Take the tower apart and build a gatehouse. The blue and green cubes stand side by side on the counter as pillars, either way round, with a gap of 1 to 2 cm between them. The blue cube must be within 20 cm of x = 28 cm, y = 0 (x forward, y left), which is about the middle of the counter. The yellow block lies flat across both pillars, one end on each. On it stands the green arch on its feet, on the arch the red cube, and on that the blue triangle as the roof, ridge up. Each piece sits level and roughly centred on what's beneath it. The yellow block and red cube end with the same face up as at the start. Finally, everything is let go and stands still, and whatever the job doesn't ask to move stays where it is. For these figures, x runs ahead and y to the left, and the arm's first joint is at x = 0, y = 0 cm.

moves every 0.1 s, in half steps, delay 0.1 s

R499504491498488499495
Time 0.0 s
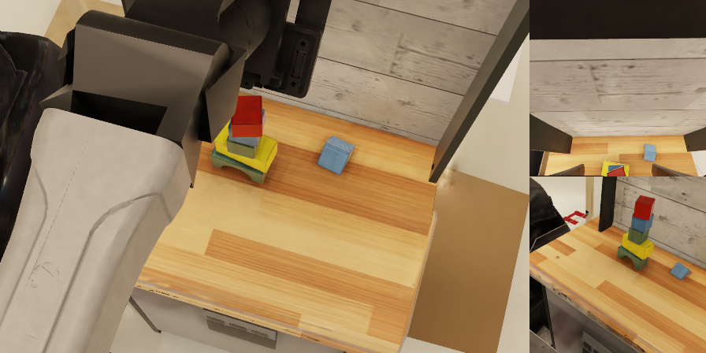C569 R496625330523566571595500470073

R495506483496476501495
R493518468492464499490
R490532452489458500500
R482552449487460502490
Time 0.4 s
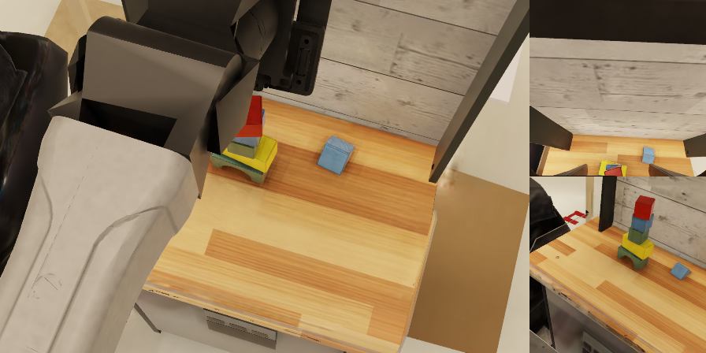C569 R497624328516565574598498480058

R478568454483462505500
R477570464483468505495
R480562472486472503500
R483548475489478502500
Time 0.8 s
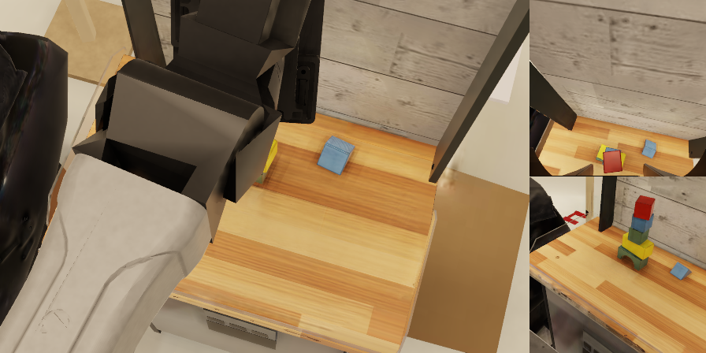C569 R496632323505569572600498495054

R486538485492486504500
R491534490495492502500
R494536494494494504500
R496534499497496503500
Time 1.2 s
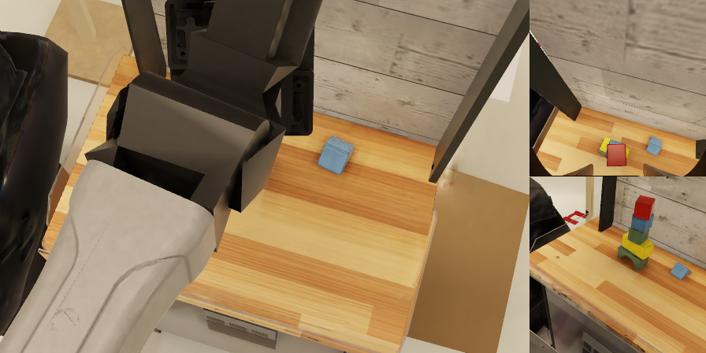C569 R495635322501570571600499500054

R497532503
R499530504
R498524499
R496520499
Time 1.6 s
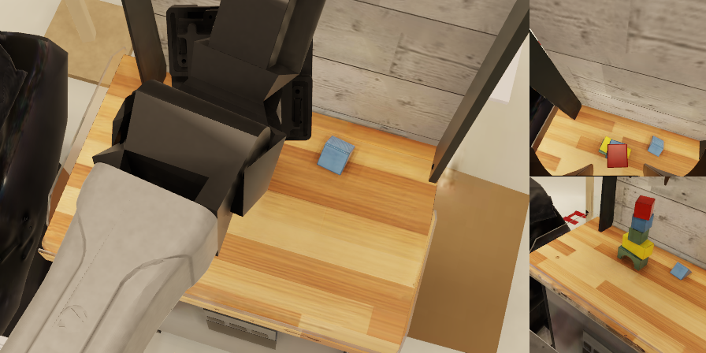C569 R495637323501570572600499500054

R496518499
R497520497
R495520496495498502500
R495518496495498502500
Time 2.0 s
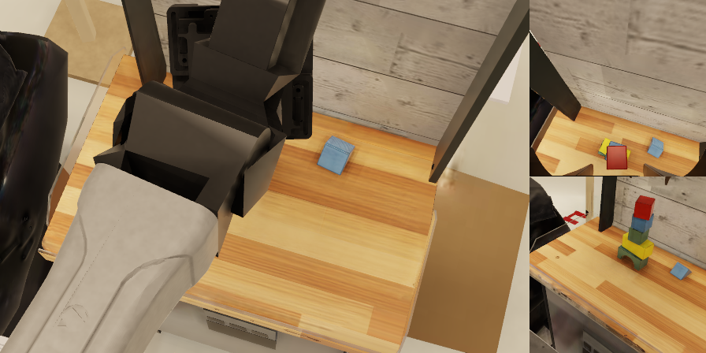C569 R495638323501570572600499500054

R497512497
R498508499
R498506499
R500506500
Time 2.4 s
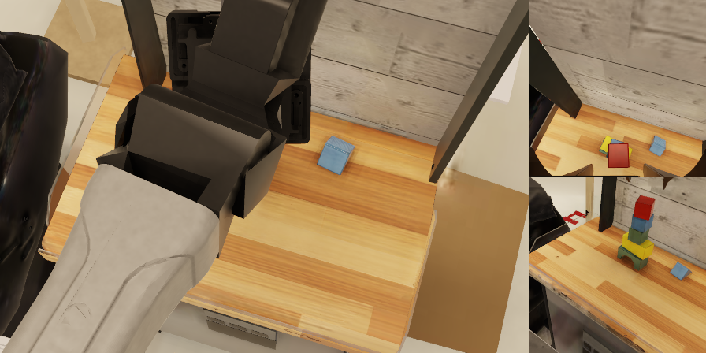C569 R494639323500571571600499501054

hold
hold
hold
hold
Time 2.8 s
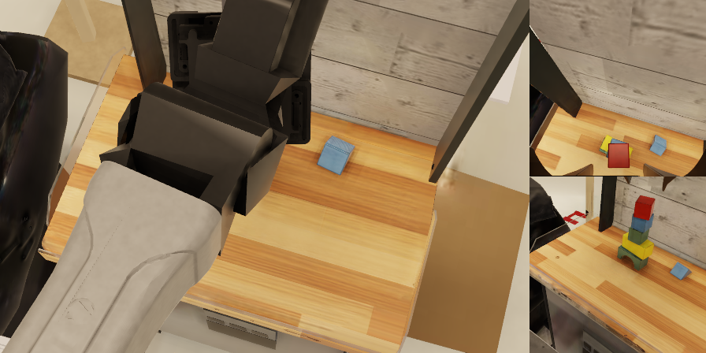C569 R494639323500571571600499501054

hold
R501512503
R502524505499498502500
R502538511
R502542518
R505536523
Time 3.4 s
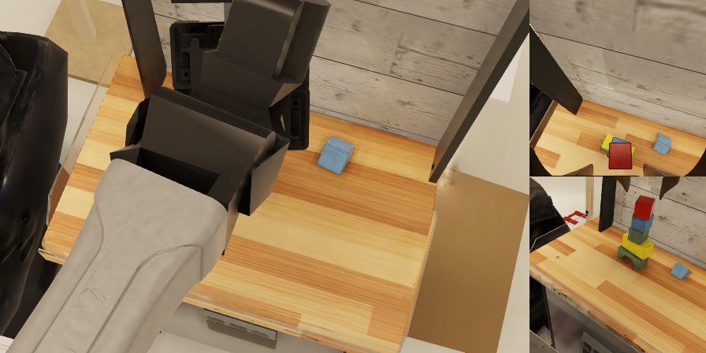C569 R494646323498573568600501502054

R504528525505500498500
R506518525508502496495
R505512523508502496495
R504508518508502496490
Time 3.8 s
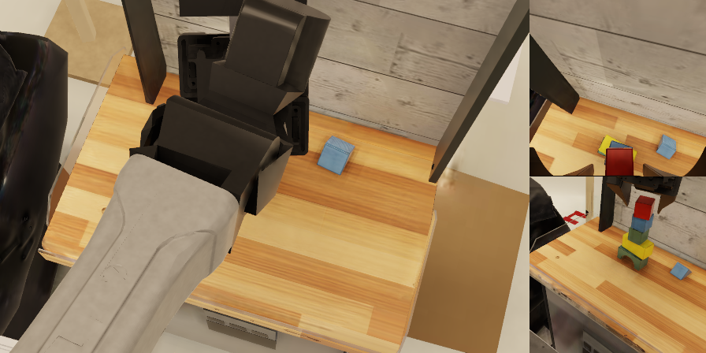C569 R494651325497573569600501503045

R507504517505502498491
R506500513503502497490
R505498510503502499490
R502494507503504499490
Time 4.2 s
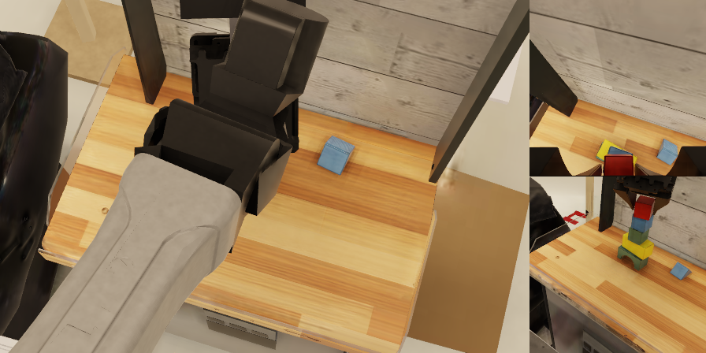C569 R494652326497572570600501503031

R502494505503504499490
R502494505503504499490
R502496505503504499495
R503496503503504499495
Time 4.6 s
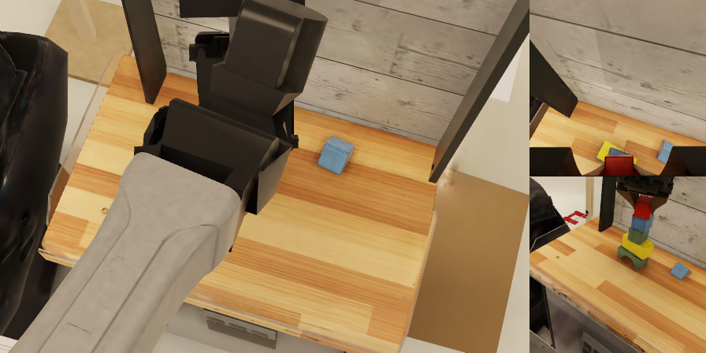C569 R494652326498571570600500503026

R503486503501502498495
R504476501501502498505
R501458496
R501438492
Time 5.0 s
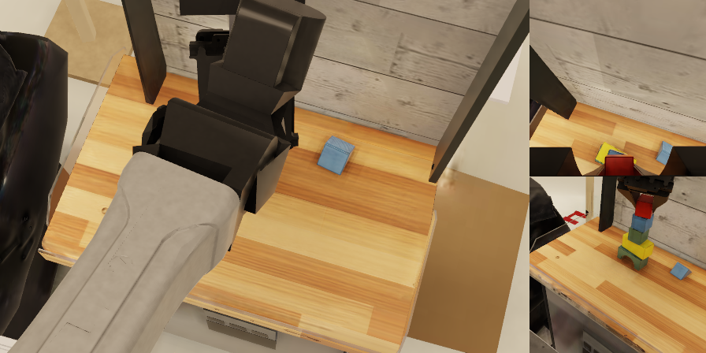C569 R495651327499571570600500502026

R501446492
R500462489
R498482487
R497490486
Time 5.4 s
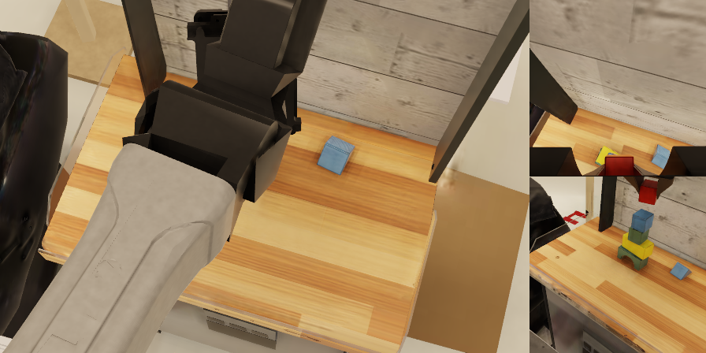C569 R495646327499570571600499502026

R500488489
R500486494
R501486498
R501490503
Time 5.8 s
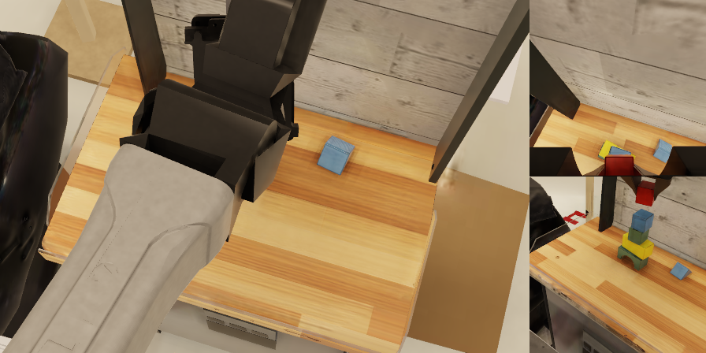C569 R494645326499571570600500502026

R501496503
hold
hold
hold
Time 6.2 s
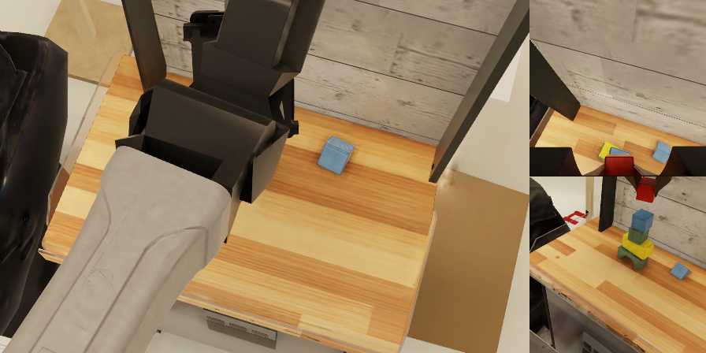C569 R494644326499571570600500502026

R511498493
R522492485500502500500
R544504471
R557514461500502500500
R542518466
R531540467
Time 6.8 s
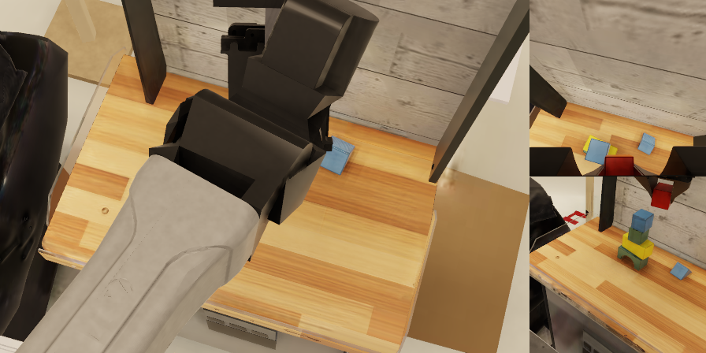C569 R505644321505571571600498495026

R522564468499492504500
R527580465499492504500
R528564476502494501500
R524564492505492498500
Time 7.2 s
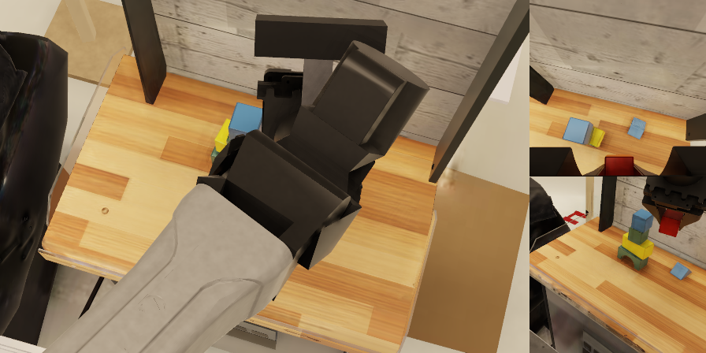C569 R509653314503573568600501495026

R522572499507492498500
R525590496504494499500
R520576497
R516568504505496498500
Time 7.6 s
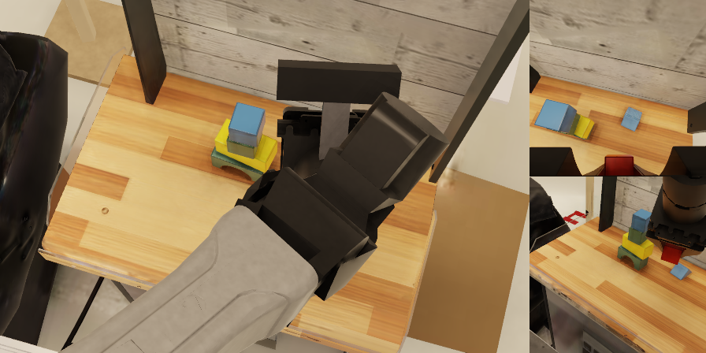C569 R512665311502574567600502495026

R511556510508496494500
R509558510508496494500
R507558505507498498500
R509548505507498498500
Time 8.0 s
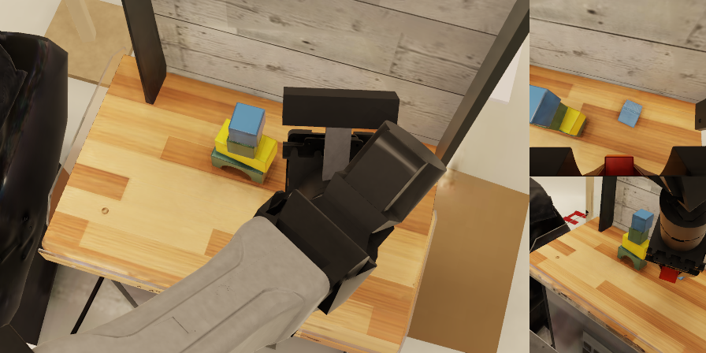C569 R513673312502573568600501496026

R508538507508498496500
R506530506506498496500
R502524505505498498500
R499524502
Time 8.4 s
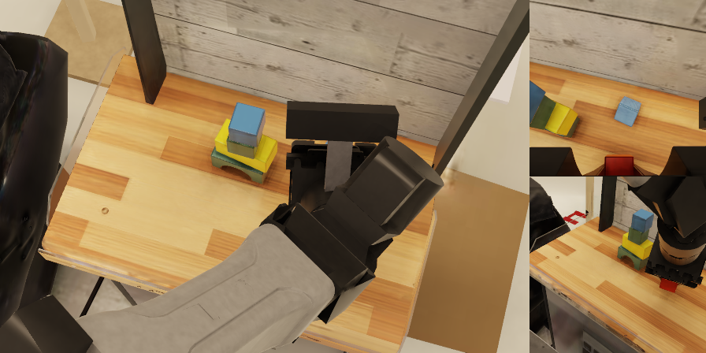C569 R514676312503572570600500496026

R497528501
R494532498
R492536497
R494528498
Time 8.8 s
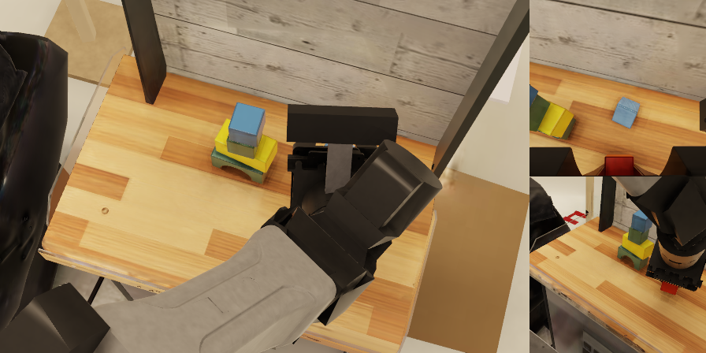C569 R515679313504571570600499496026

R494520498
R496514499
R494514498
R493514495
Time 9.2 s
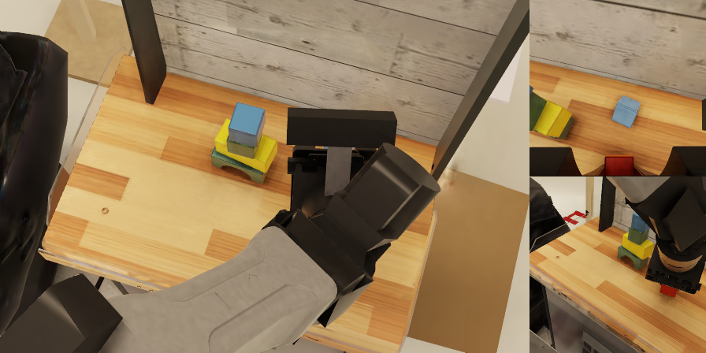C569 R515680313504571570600499496026

R493516495
R493514495
R494510498
hold
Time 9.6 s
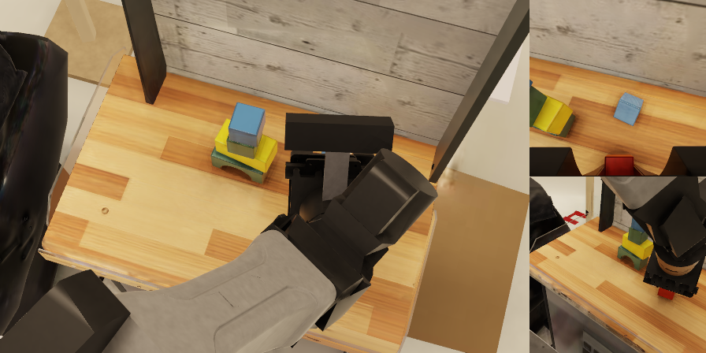C569 R514682312503571570600500496026

hold
hold
hold
hold
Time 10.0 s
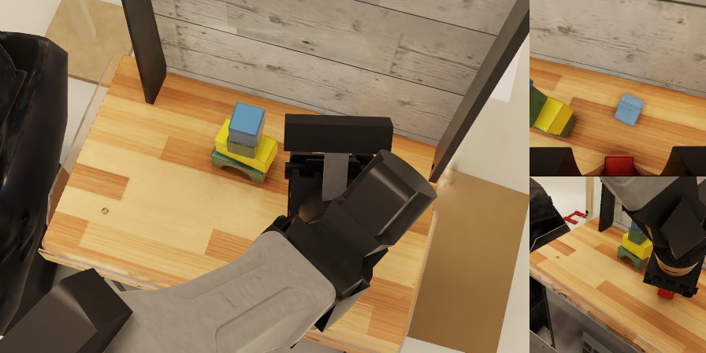C569 R514681312503571571600500496026

hold
R499502497500500500528
R501502498500500500528
R500500500500500500520
hold
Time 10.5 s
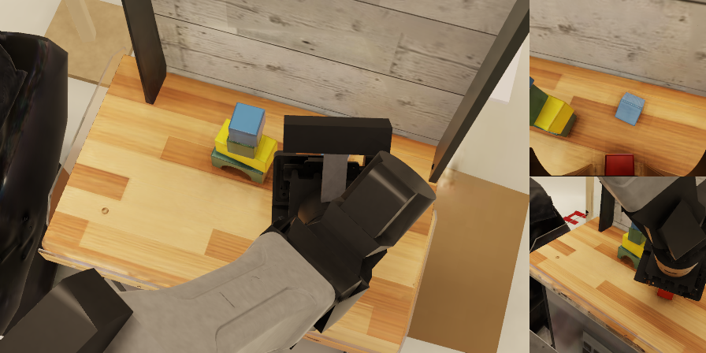C569 R514682312503571570600500497055

R501490496
R500482494
R500470489
R498458487
R499448485
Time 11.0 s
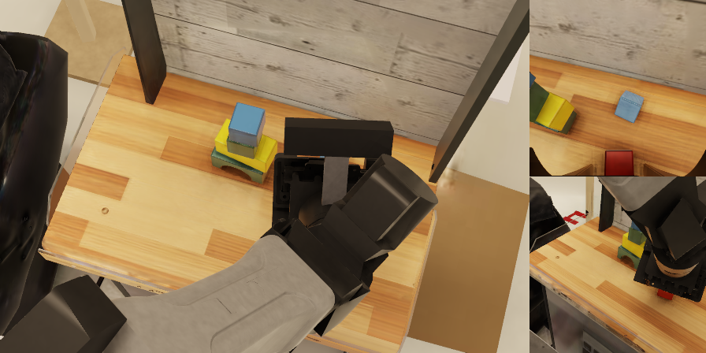C569 R514680311503571570600500496055

R501444485
R483438481500504500500
R465434473499510502500
R439414487499514504500
